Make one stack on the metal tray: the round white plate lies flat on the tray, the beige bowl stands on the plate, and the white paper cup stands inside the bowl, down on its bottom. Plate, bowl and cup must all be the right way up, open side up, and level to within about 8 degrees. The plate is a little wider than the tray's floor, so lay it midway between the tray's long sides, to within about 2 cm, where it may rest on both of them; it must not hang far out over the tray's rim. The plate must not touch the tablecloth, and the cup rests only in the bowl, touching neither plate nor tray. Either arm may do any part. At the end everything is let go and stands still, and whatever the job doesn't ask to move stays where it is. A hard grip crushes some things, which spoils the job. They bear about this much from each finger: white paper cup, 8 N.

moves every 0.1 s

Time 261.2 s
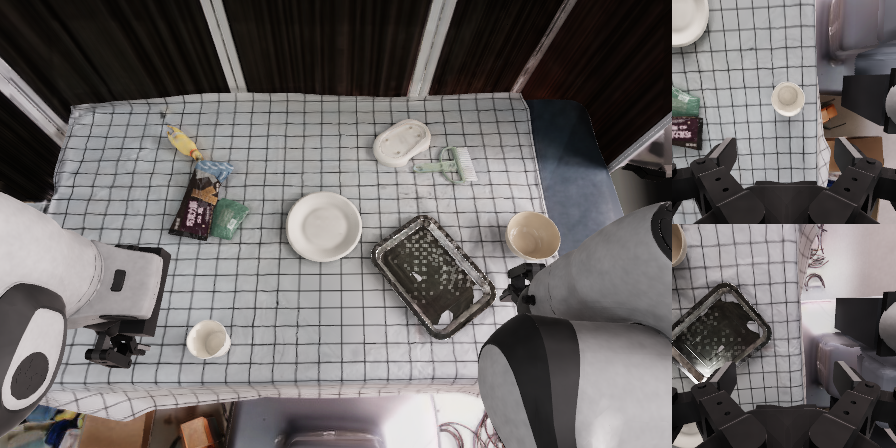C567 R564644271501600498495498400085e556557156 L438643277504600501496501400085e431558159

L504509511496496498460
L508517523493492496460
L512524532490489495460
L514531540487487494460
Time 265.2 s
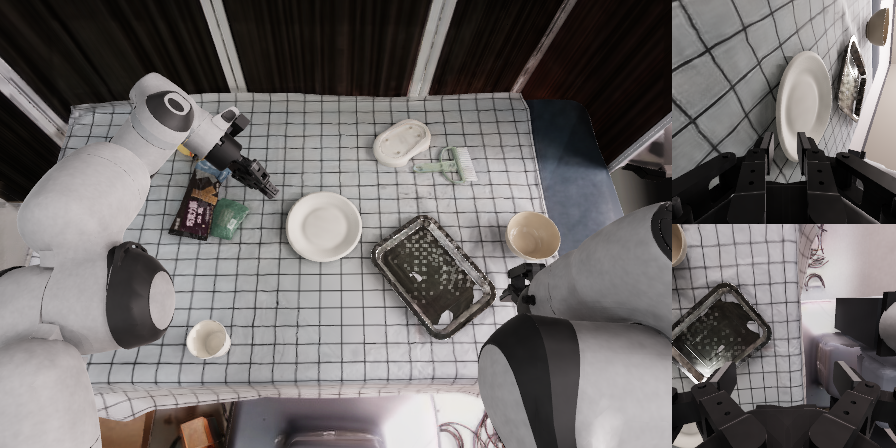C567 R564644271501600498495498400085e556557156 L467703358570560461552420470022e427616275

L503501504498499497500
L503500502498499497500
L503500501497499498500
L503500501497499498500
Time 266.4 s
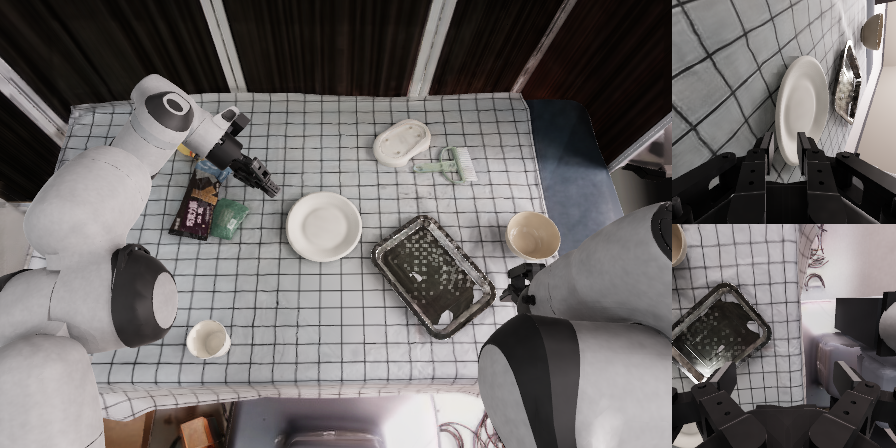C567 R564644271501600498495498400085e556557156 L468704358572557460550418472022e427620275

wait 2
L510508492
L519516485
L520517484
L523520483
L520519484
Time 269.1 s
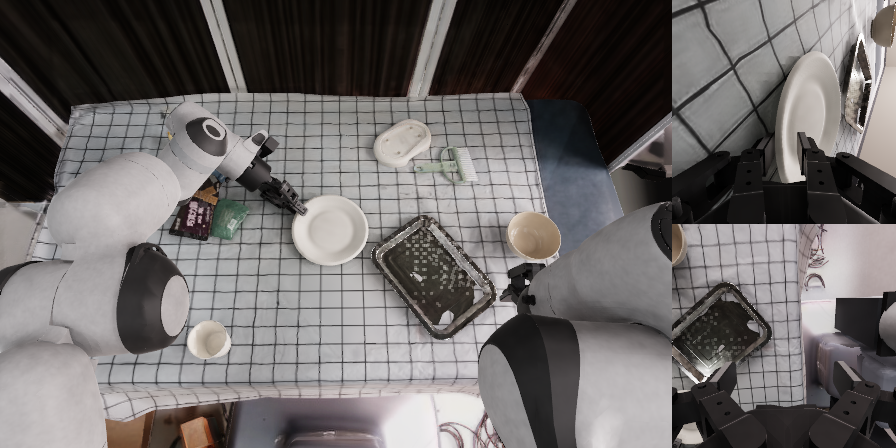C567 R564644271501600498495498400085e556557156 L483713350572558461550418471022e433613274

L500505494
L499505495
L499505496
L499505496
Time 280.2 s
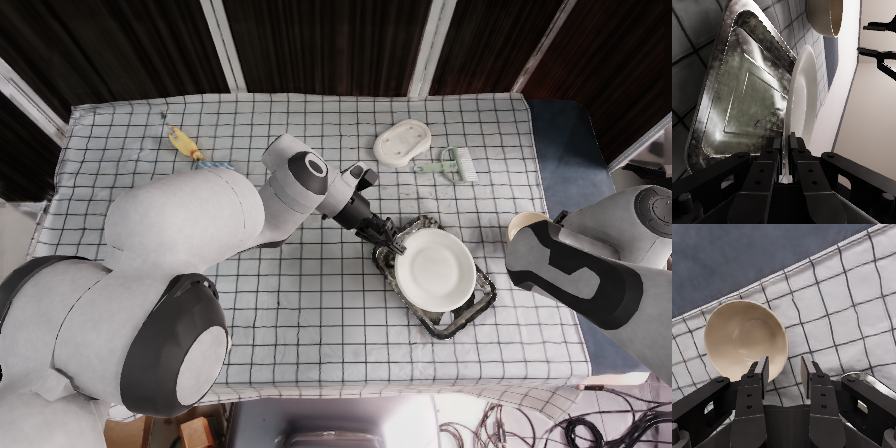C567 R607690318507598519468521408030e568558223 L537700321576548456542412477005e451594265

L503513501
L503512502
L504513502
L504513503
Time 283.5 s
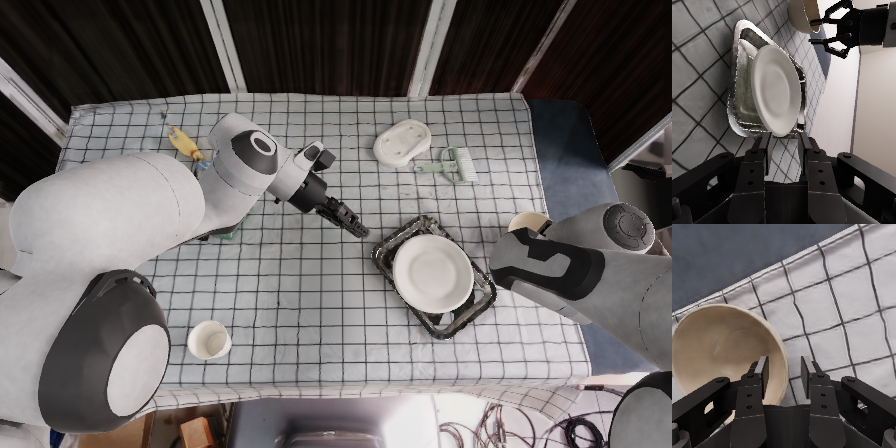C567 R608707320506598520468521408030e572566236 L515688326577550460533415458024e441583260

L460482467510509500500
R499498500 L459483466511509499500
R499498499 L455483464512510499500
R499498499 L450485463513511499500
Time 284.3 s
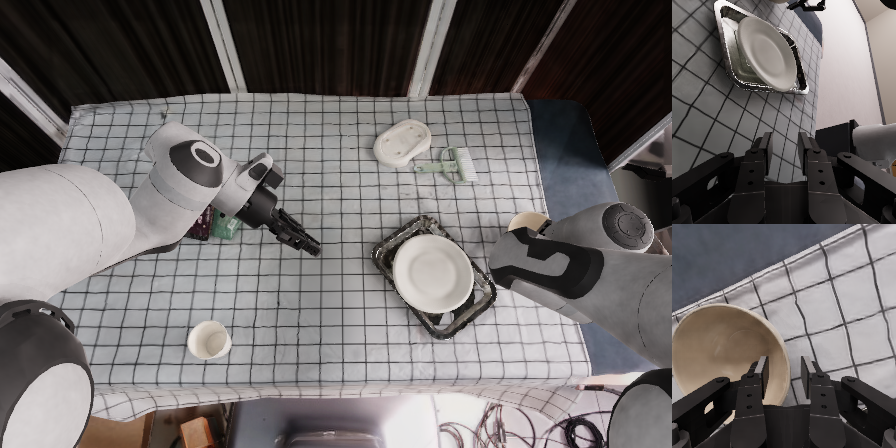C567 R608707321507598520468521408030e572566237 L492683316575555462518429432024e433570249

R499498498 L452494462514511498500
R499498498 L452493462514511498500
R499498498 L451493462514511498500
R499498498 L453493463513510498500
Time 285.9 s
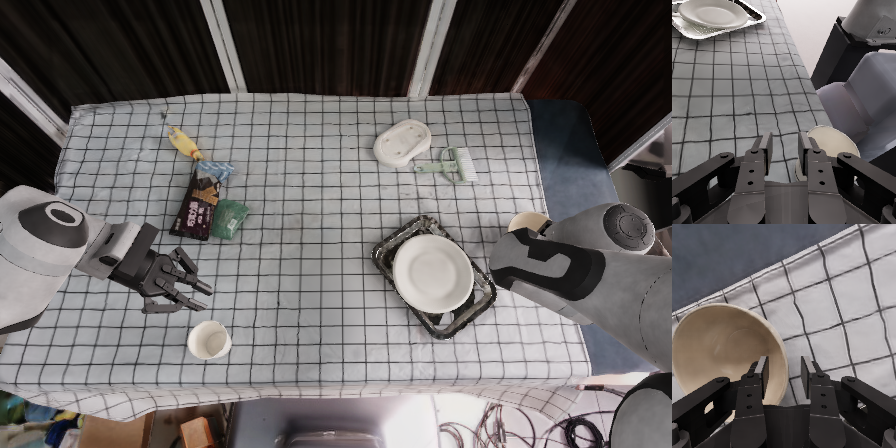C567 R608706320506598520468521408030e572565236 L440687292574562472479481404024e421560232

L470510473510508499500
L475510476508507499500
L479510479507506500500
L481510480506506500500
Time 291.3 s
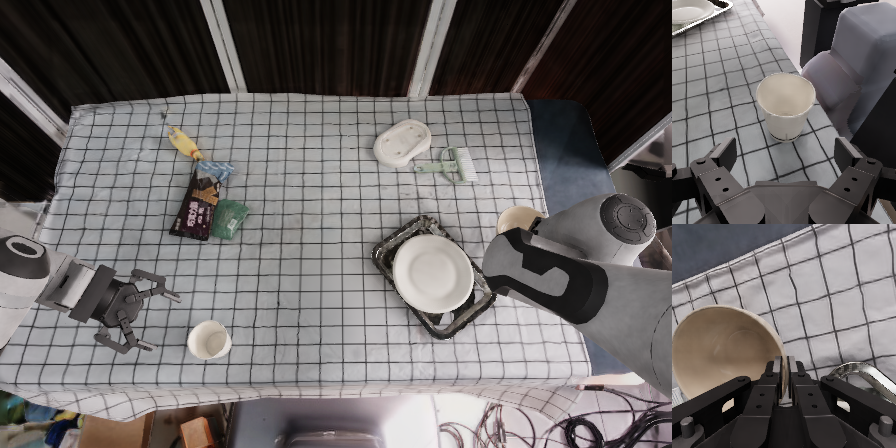C567 R597696318505598520475521405005e567559227 L424694282573563474467500406085e416561232

R451481470501491500495
R450485470501491499495
R449488471501491499495
R449489472502491499495
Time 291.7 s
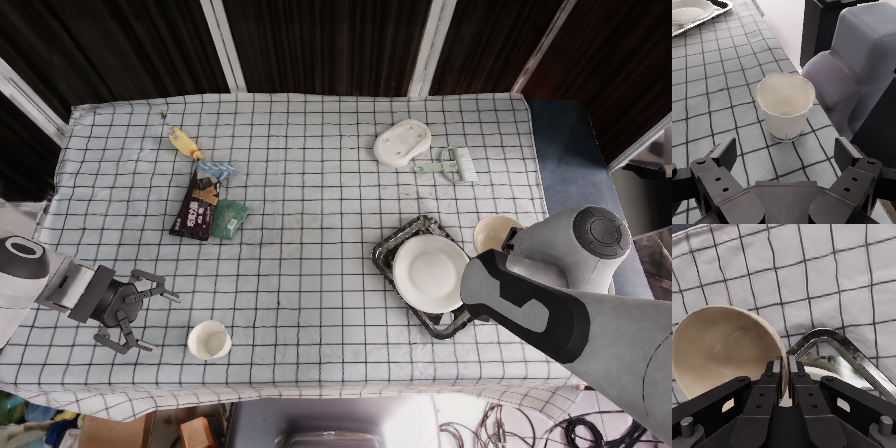C567 R584694311503598519483519403005e564555220 L424694282573563474467500406085e416561232

R449491473502491500495
R450492474503491499495
R453493476503491499495
R464493481504493499495
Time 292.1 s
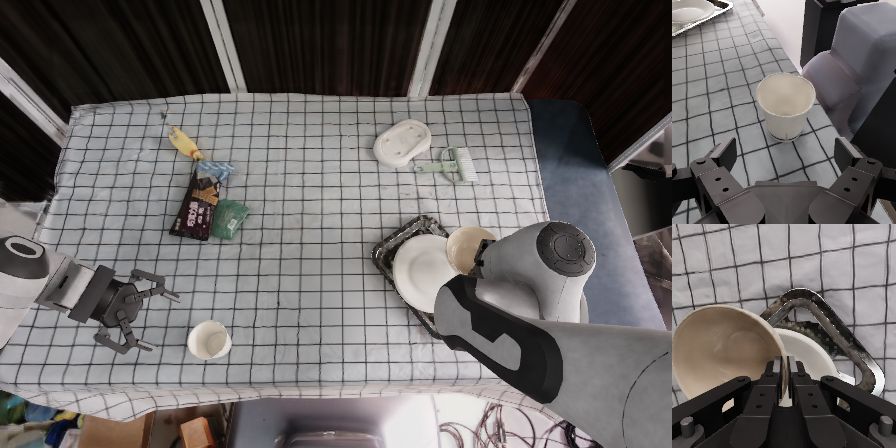C567 R571694305501598518492518402005e561554215 L424694282573563474467500406085e416561232

R469493484504494499495
R474494486504495499495
R476494487504496500495
R477495488504496500495
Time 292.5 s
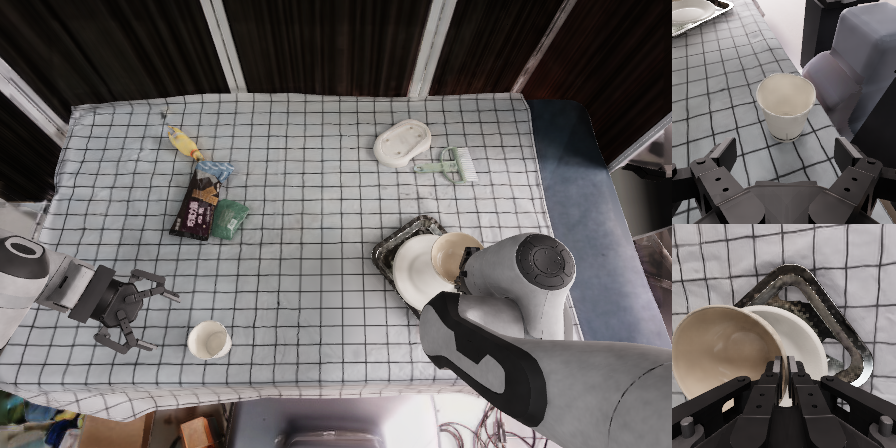C567 R565695302500598518496518402005e559553213 L424694282573563474467500406085e416561232

R480494490504496500495
R482494491503497500495
R483494492503498500495
R484494492503498500495
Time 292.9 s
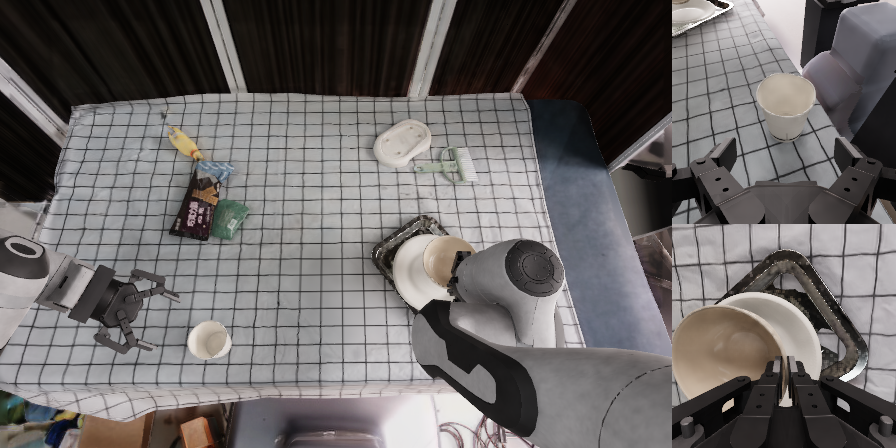C567 R561696300500598518499518402005e559553212 L424694282573563474467500406085e416561232

R484494492504498500495
R485493492504498500495
R487493494504498500495
R490492495504499500495
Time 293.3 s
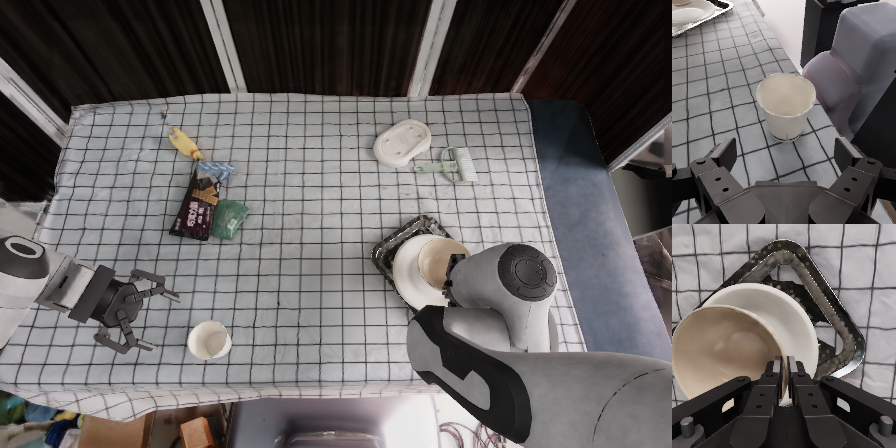C567 R559696299499598518500518402005e558553212 L424694282573563474467500406085e416561232

R492492496504499500495
R493492496503499500495
R493492496503499500495
R493493496503499500495
R493493496503499500495
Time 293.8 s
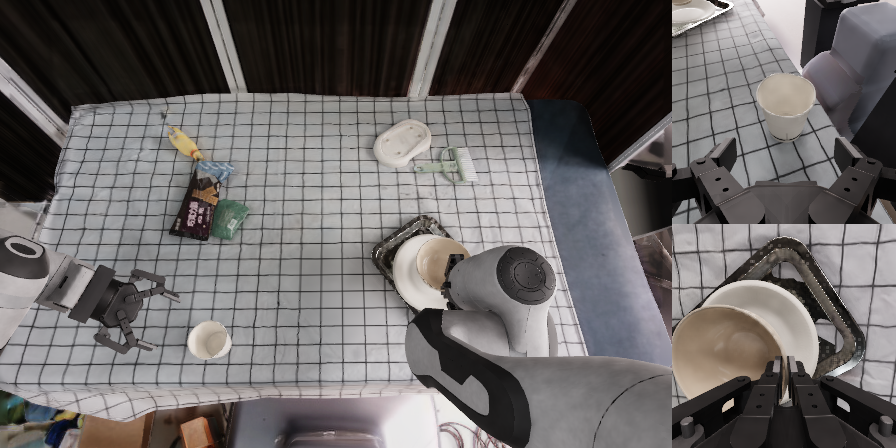C567 R558695299499598520501520402005e558552211 L424694282573563474467500406085e416561232

R495495496
R498497498
hold
hold
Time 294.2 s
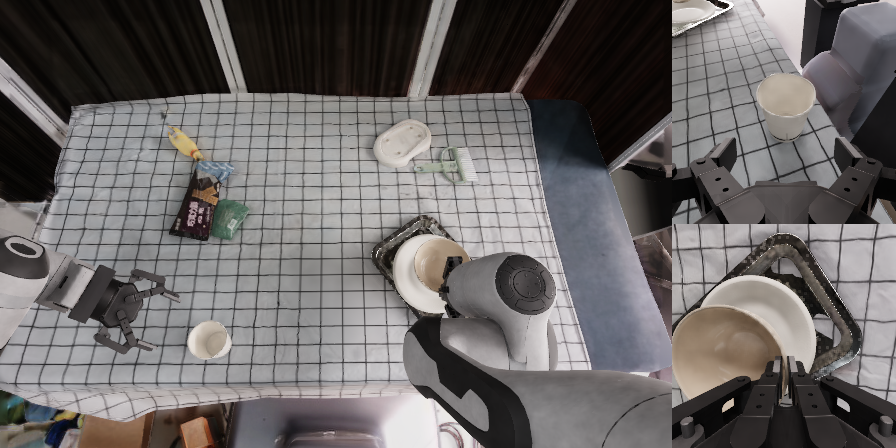C567 R557693298499598521501521402005e558552208 L424694282573563474467500406085e416561232

R501502502
R501502502
R501502502
R501502502
R501502502
R501502502
R501502502
R501502502
R500509505
R500514507
R500518508
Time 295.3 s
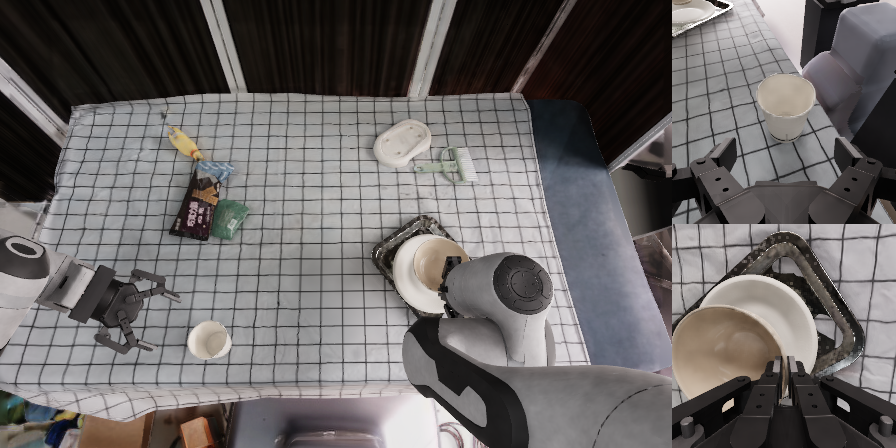C567 R556695299499598522501522402005e558552210 L424694282573563474467500406085e416561232

R500516507
R500515506
R500513506
R500511505
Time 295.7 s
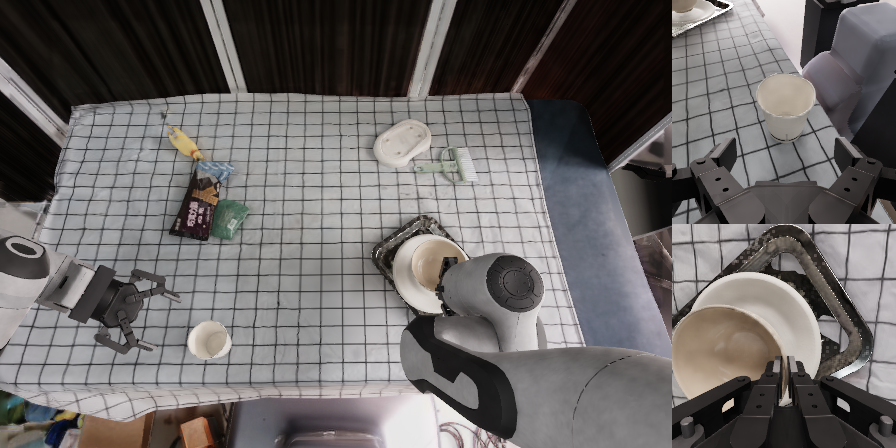C567 R556700300499598521501521402005e558554216 L424694282573563474467500406085e416561232

R500510504
R500509503
R501509503
R501508502
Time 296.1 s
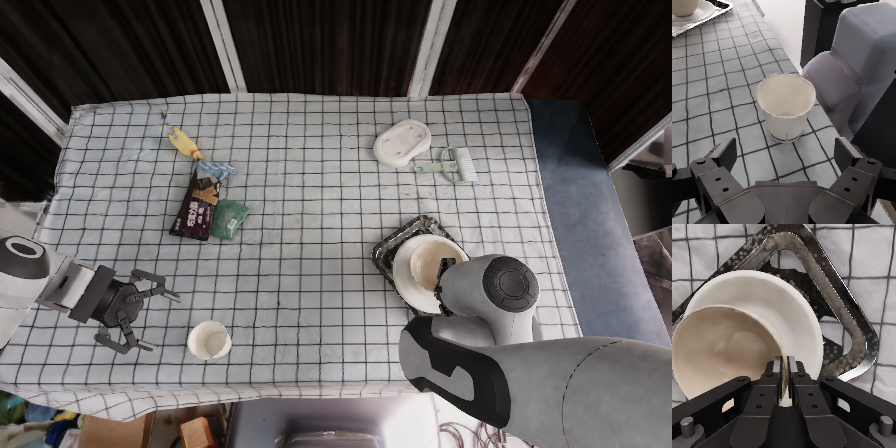C567 R556702300499598521501521402005e558555219 L424694282573563474467500406085e416561232

R501505502
R501503502
R501501502
R501501502
R501501502
R501501501
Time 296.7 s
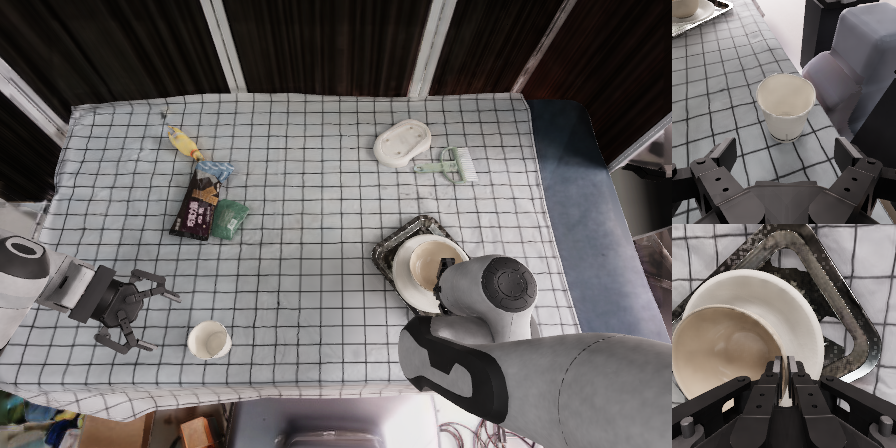C567 R556703301499598521501521402005e558556220 L424694282573563474467500406085e416561232

hold
hold
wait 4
R501501500500501500525 L511509496
R501501500500501500525 L522519492
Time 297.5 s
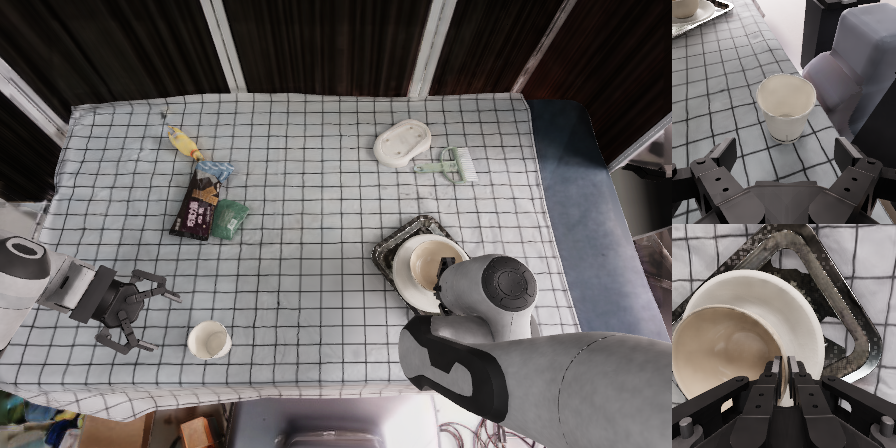C567 R557703301499598521501521402011e558556221 L425695281573563475467500406085e416561232

R500501500500500500523 L525522491
R498500500500500500515 L530528489
R497499500500500500506 L532532489
R497498500 L525527491
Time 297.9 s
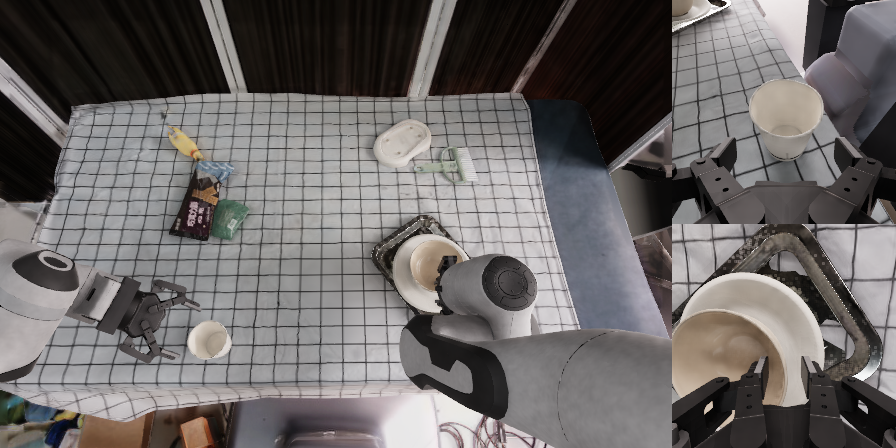C567 R557704301499598521501521402030e558556221 L434701278574563475468500405085e417561233

R498487498 L523526492
R499477495 L520524494
R506464492500501500500 L513518497
R513453487499503500500 L507513499
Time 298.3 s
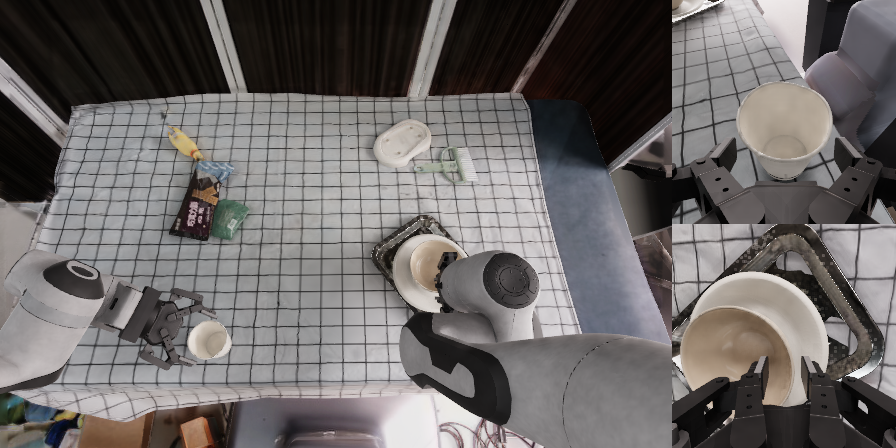C567 R557700302499598522500522402030e558555218 L440706276574563475467500405085e418562236

R516450484499504500500 L502509501
R527456482499507500500 L500507502
R537464481499510500500 L500506502
R543473480499511500500 L500506502
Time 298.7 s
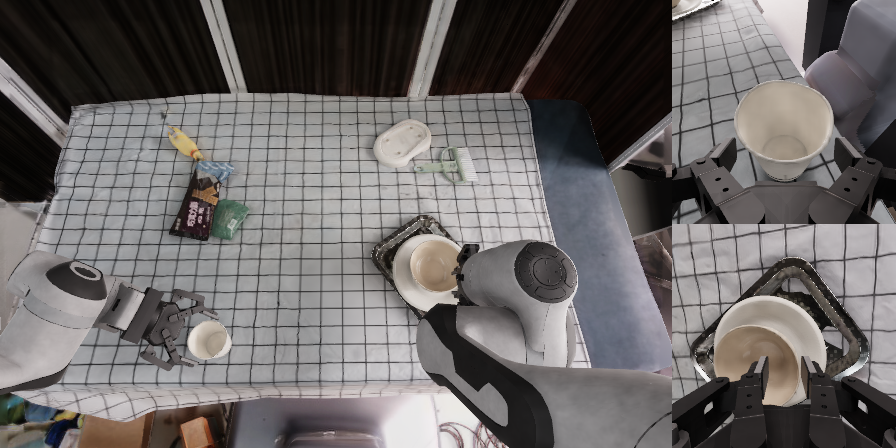C567 R564688301501597523494523403030e559551205 L440706276574563475467500405085e418563236

R538481482498509500500 L500506502
R534486482498508500500 L501505501
R528490484498507500500 L500503501
R524491484498507500500 L499501502
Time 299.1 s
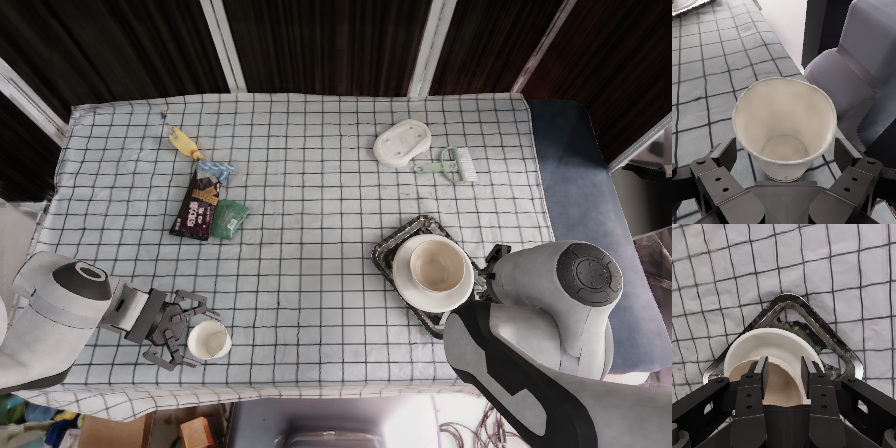C567 R574685299503597523485523404030e561550201 L441708275573563474467500406085e418563237

R521492485498506500500 L498500502
R518493485498505500500 L498499503
R515493486498504500500 L498499502
R513494486498503500500
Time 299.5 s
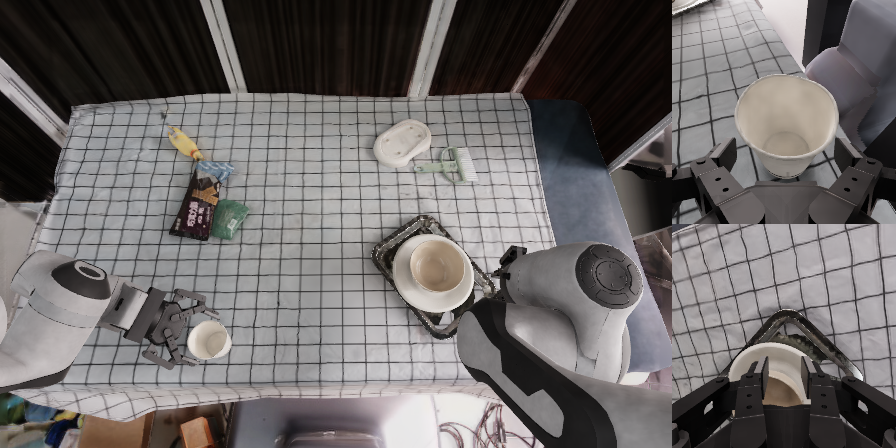C567 R579684298504597522481523405030e561550199 L440708276573564475467500406085e418563237

R512494487498503500500
R512494487498503500500
R512494487498503500500
R510494488498503500500
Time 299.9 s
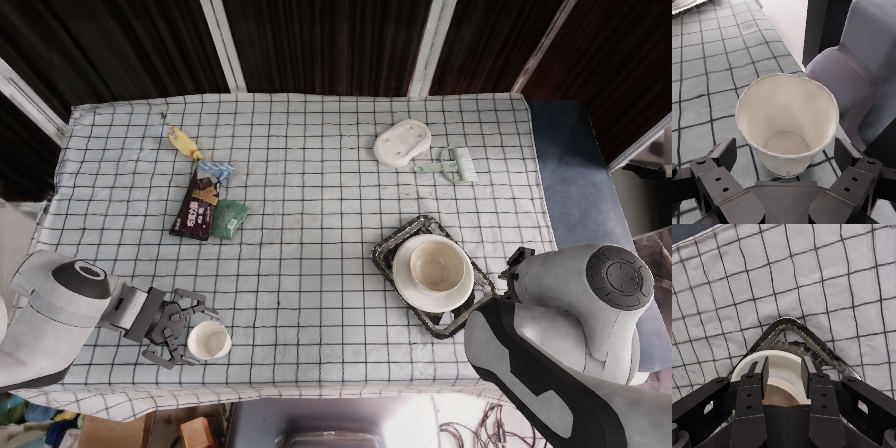C567 R582684298505597522478523405030e561550199 L440708276573564475467500406085e418563237

R507494488
R504495489
R502495490
R502495490
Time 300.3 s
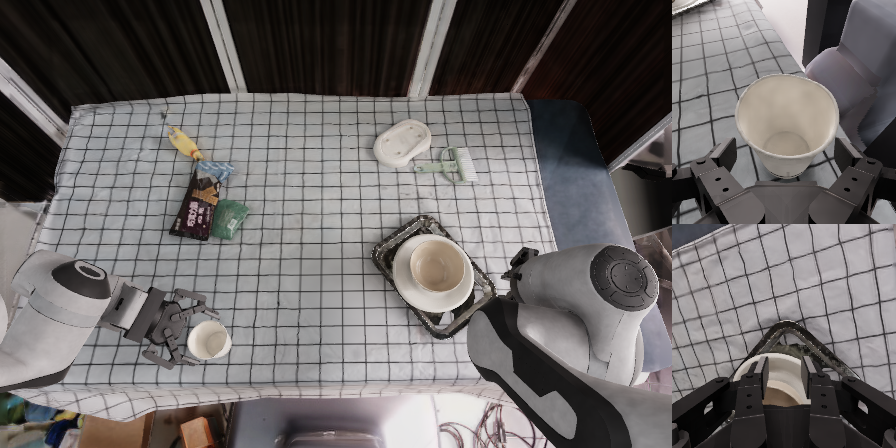C567 R583683297505597522477522405030e561550198 L440708276573563474467500406085e418563237

R502495490
R502495491
R501496493
R499498495
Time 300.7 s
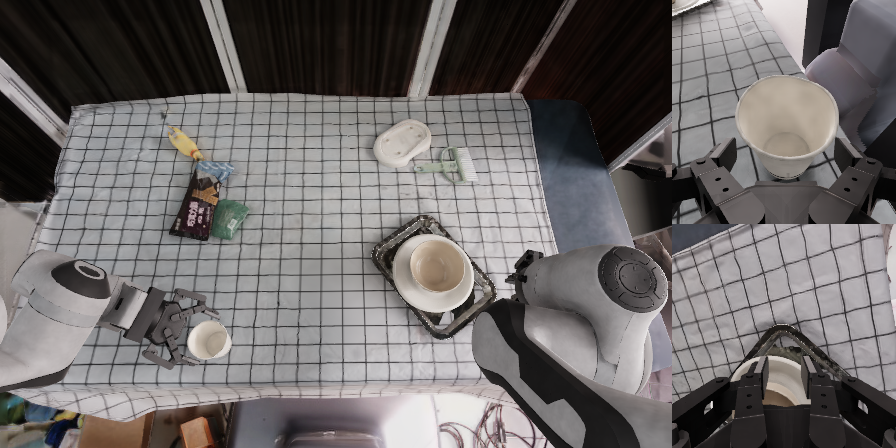C567 R584682295505598520476521405030e561550196 L440708276573563474467500406085e418563237

R498500498
R498501500
R499502501
R500502501
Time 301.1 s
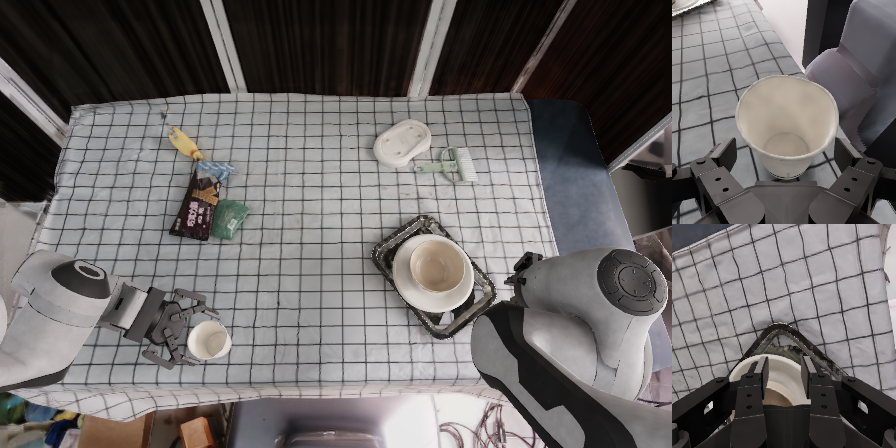C567 R583682295505598520477521405030e561550195 L440708276573563474467500406085e418563237

R500502501
R500501502
R500501502
R500501502
R501501502
R501501502
R501501502
R500501502 L500500500500500500481
R500501502 L500500500500500500481
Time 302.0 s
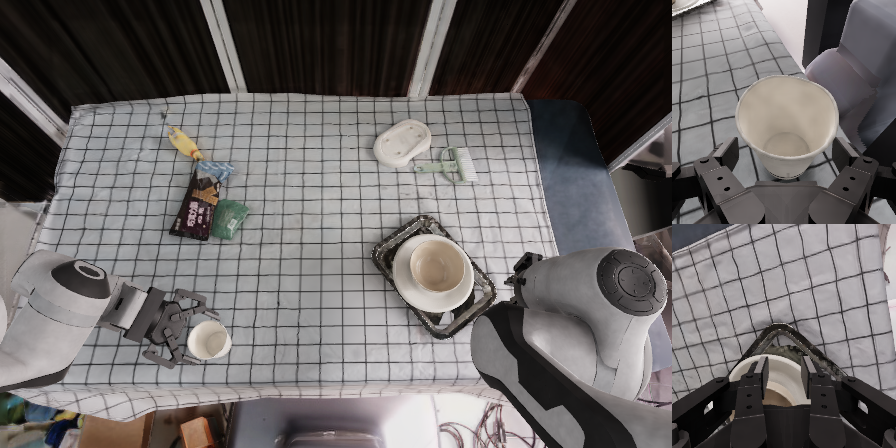C567 R583682294505598520477521405030e561550195 L440708276573563474467500406077e418563237

R500501502 L500500500500500500485
R500501502 L500500500500500500494
R500500502
R500500502
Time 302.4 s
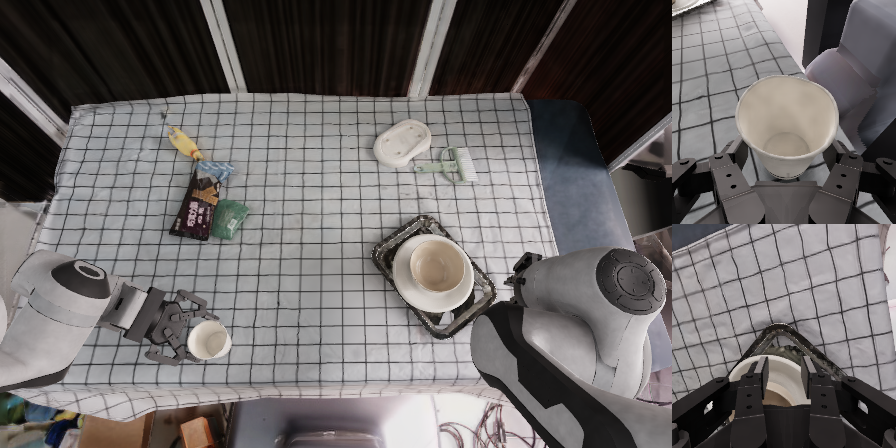C567 R583682295505598520477521405030e561550195 L440708276573563474467500406066e418563237

hold
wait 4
L500494499
L500489499
L500481499
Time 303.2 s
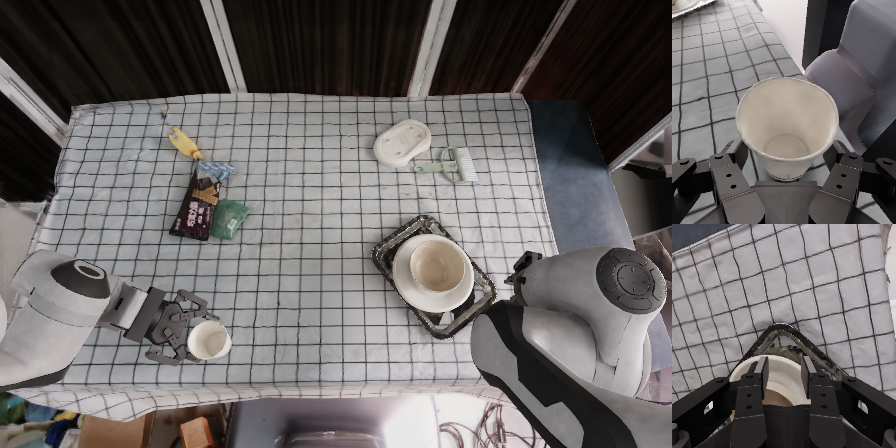C567 R583682295505598520477521405030e561550196 L440707276574563474467500406066e418563237

L499474499
L503461501
L508450501
L521454504
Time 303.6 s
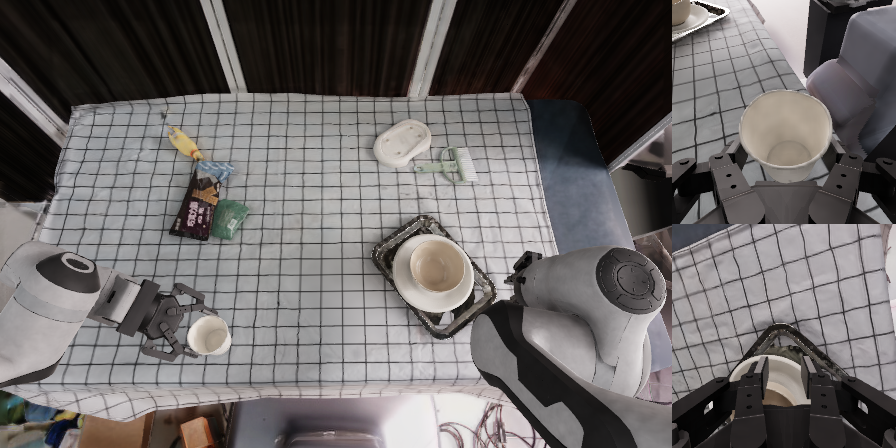C567 R583682295505598520477521405030e561550196 L441698278575561474467501406066e420560232

L533462506499500504500
L543472506499500504500
L537483502499500503500
L539488503
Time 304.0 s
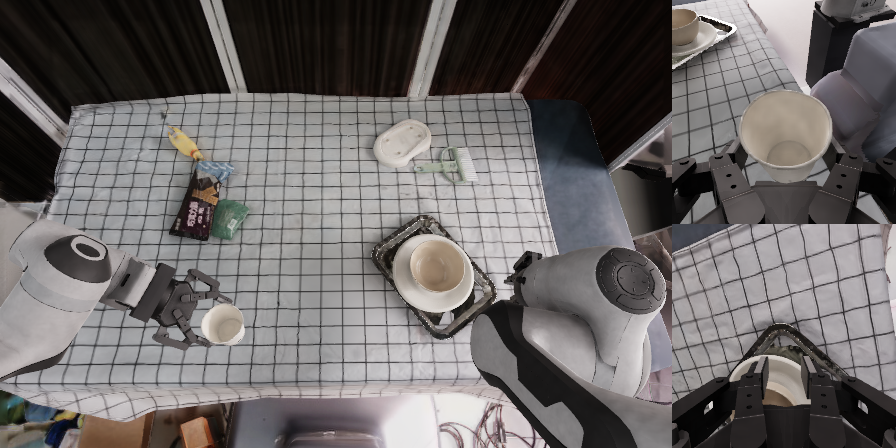C567 R583682295505598520477521405030e561550196 L451690281573562472464501407066e425556226

L539491505499497502500
L543491509500497502500
L534493507500497503500
L536494509500497503500
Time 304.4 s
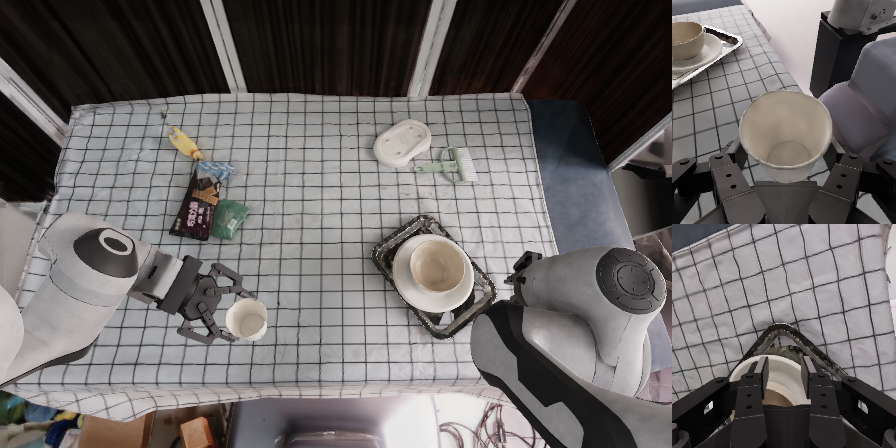C567 R583682295505598520477521405030e561550196 L462688283574561472464500407066e428556226

L538494512501497503500
L542493515501497503500
L533495513501497503500
L535495513500497504500
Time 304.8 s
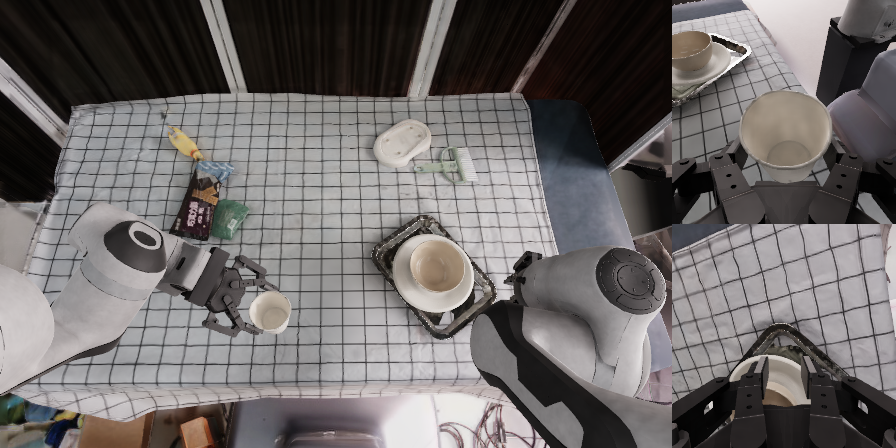C567 R583682295505598520476521405030e561550196 L473686286574561472464500407066e431556226

L537495515500497503500
L543495517500497503500
L535497514500497503500
L537499515500497503500
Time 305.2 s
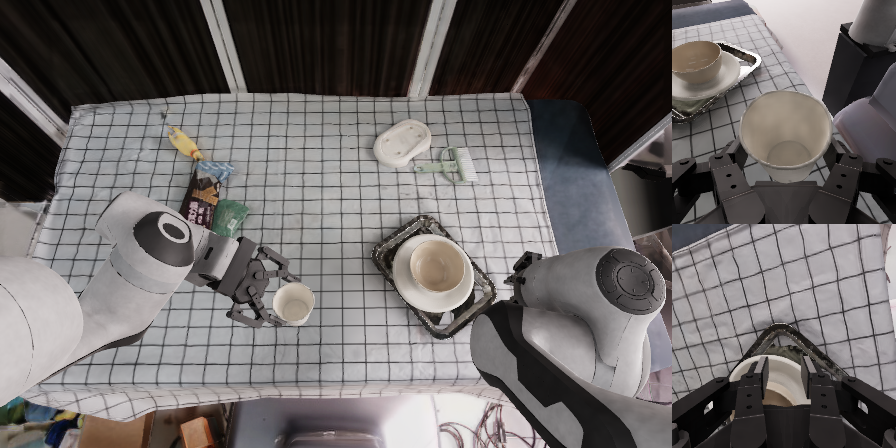C567 R583682295505598520476521405030e561550196 L484684290573562472464500407066e434556226

L539500516500497502500
L543501518500497502500
L535502515500497502500
L537502516499497502500
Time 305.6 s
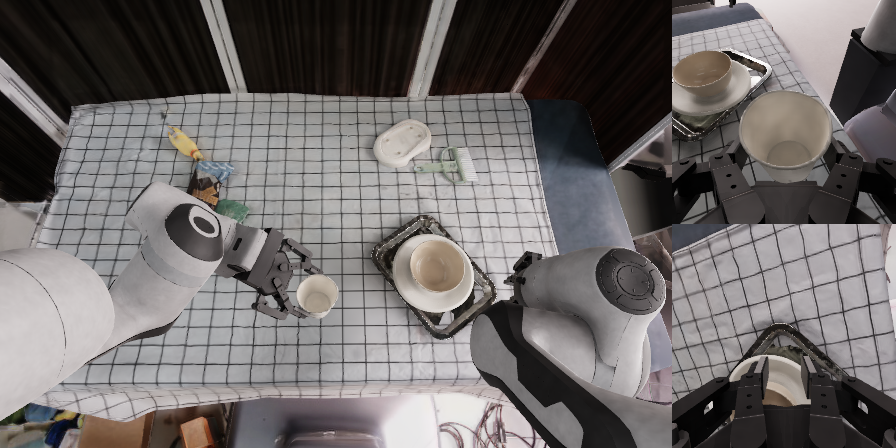C567 R583682295505598520476521405030e561550196 L495683293573563473464501407066e436557228

L539501517499497501500
L544500519499497501500
L536501516500497501500
L539501516500497502500
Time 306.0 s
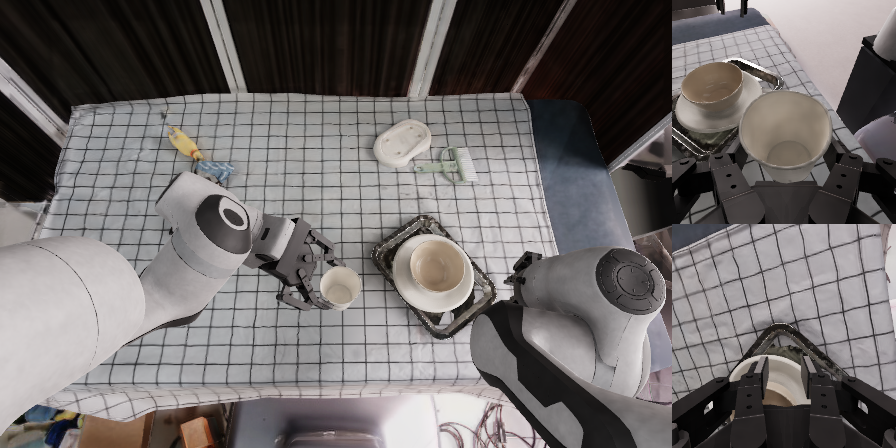C567 R583682295505598520476521405030e561550196 L505681297573563473464501407066e439558231

L541500517499497502500
L543499518499497502500
L537500516499497501500
L534501515500497501500
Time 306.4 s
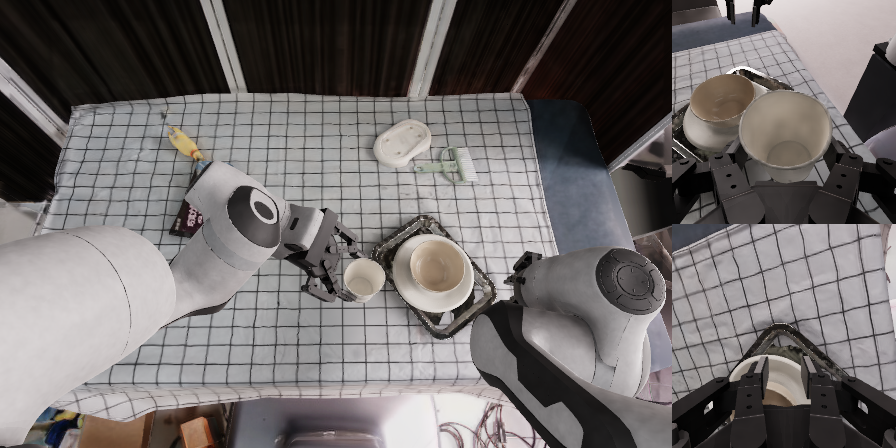C567 R583682295505598520476521405030e561550196 L516680300573563472464500407066e441560234

L529501514500497501500
L526501513500496501500
L524501512499496501500
L522501510499497501500
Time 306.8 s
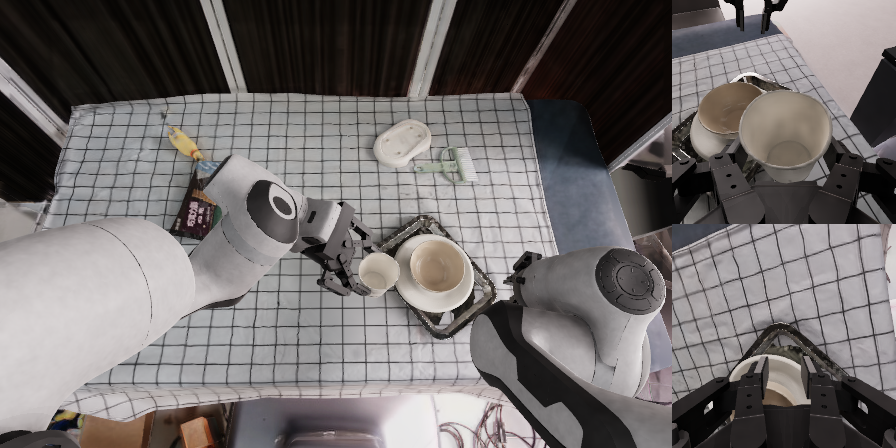C567 R583682295505598520476521405030e561550196 L522680302573563472464500407066e443562236

L519501509499497501500
L517502508500497501500
L515502508500497501500
L515502507500497501500
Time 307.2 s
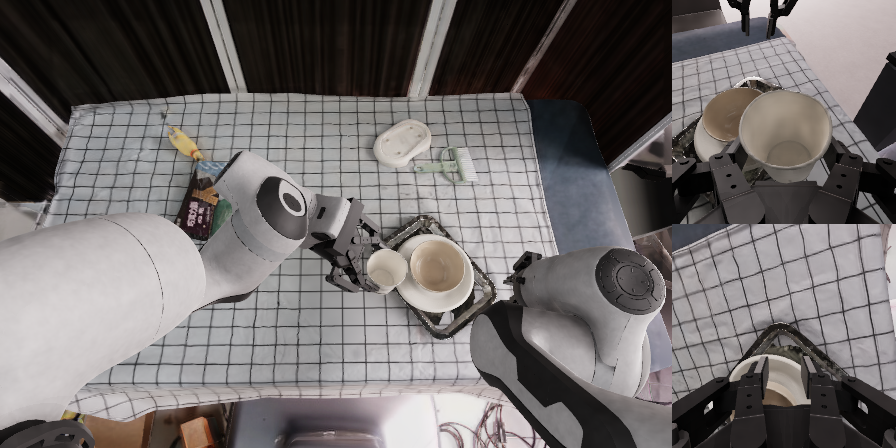C567 R583682295505598520476521405030e561550196 L525679304573563472464500407066e444563238

L515501507500497501500
L513502506500497502500
L510502505500497502500
L508502504500497502500
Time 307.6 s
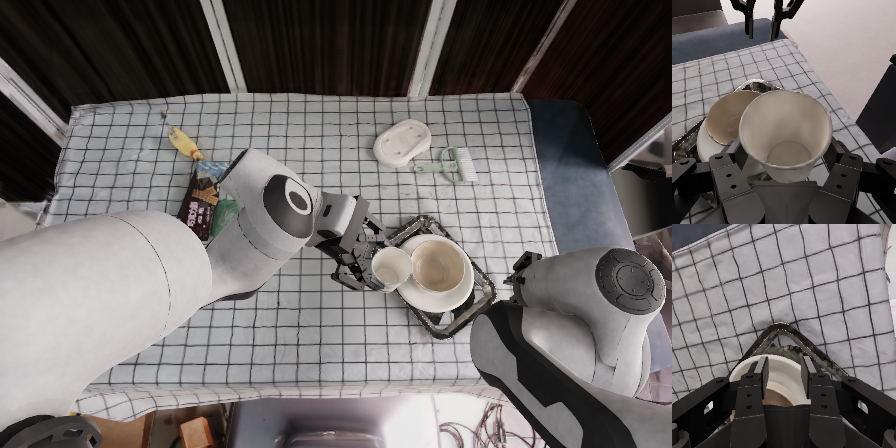C567 R583682295505598520476521405030e561550196 L527679305573563472464500407066e444563239

L506502503500497502500
L505502503500497502500
L505502503500497501500
L505502502
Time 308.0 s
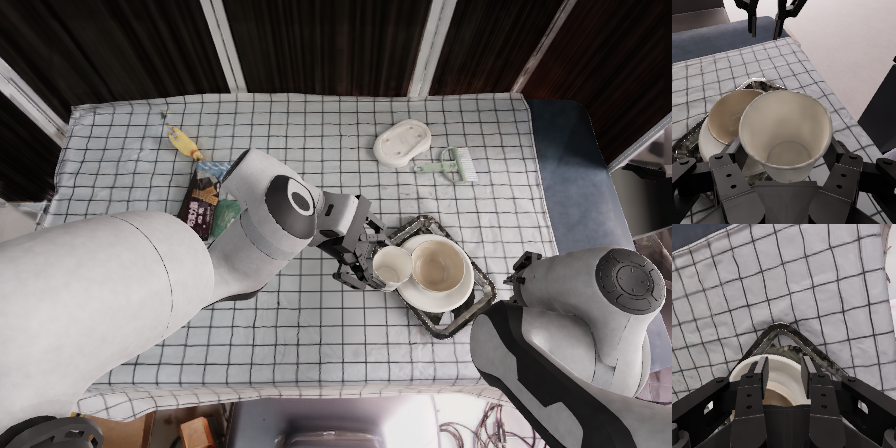C567 R583682295505598520476521405030e561550196 L528679305573563473466500406066e444563239

L504501501
L503501501
hold
hold
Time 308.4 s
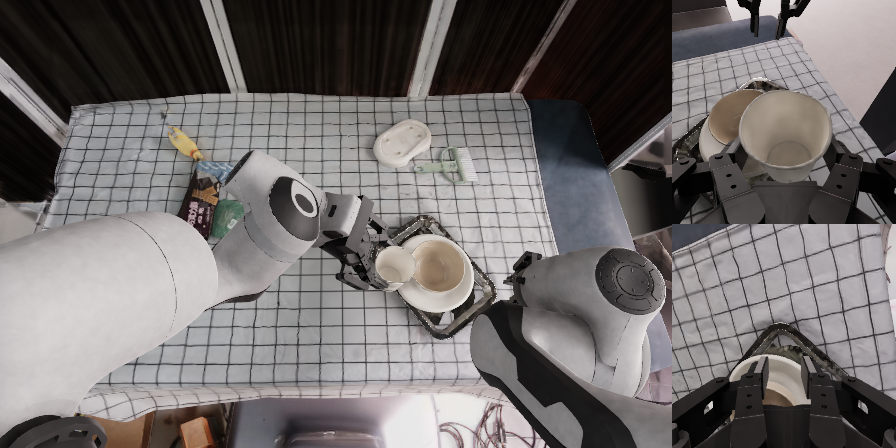C567 R583682295505598520476521405030e561550196 L529680305573563474467500406066e445564239

hold
hold
hold
L513500505
L527501510
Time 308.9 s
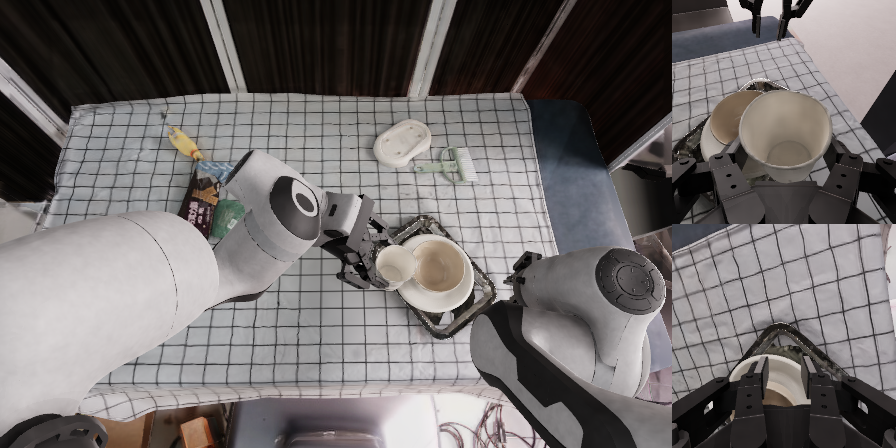C567 R583682295505598520476521405030e561550196 L530680306573563475467500406066e445564239

L533502511
L541504513
L544505515
L538505515
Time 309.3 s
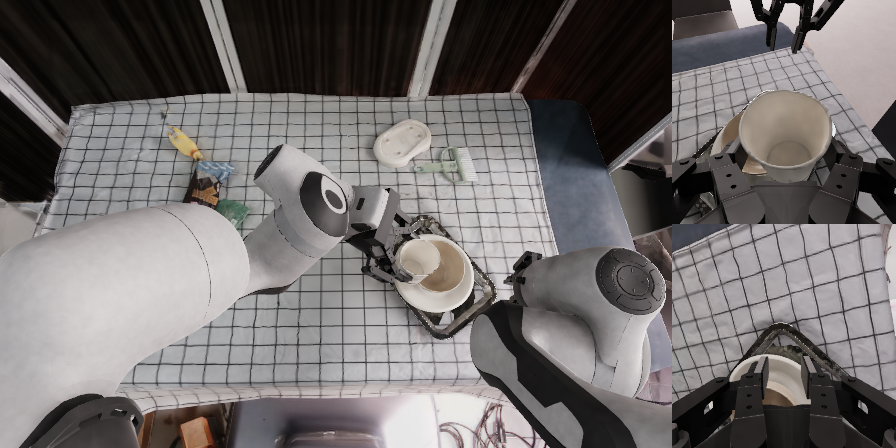C567 R583682295505598520476521405030e561550196 L542679309574563475468500405066e449568243

L537511516
L537516517
L530517514
L524524512
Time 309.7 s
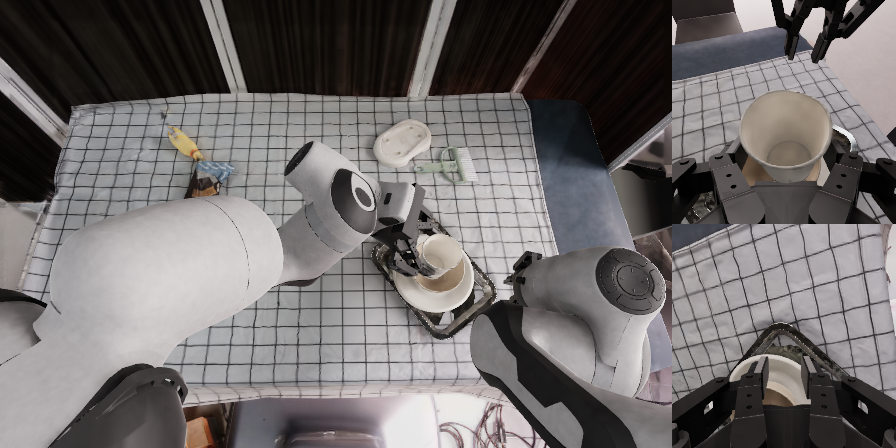C567 R583682295505598520477521405030e561550196 L552683312574562475468500405066e453573249

L516528509
L510528508
L506524506
L504520505
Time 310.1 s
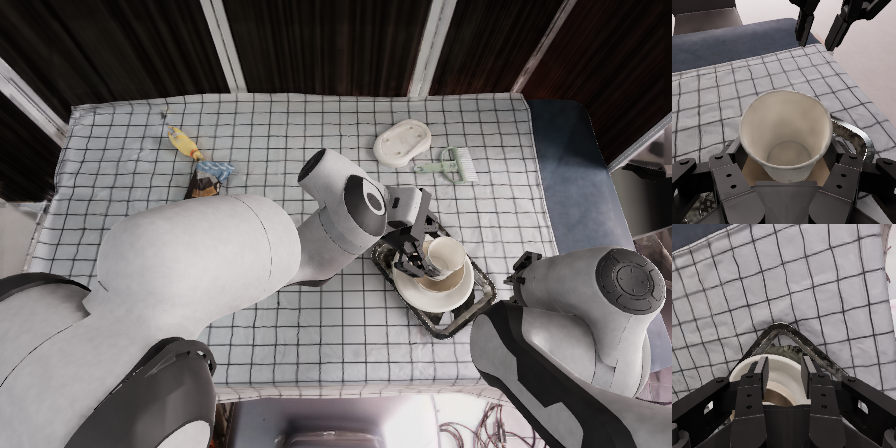C567 R583682295505598520477521405030e561550196 L556690314574562475469499405066e456579253

L502516504502502501500
L501513503502503501500
L500512502502503501500
L500509502502503501500
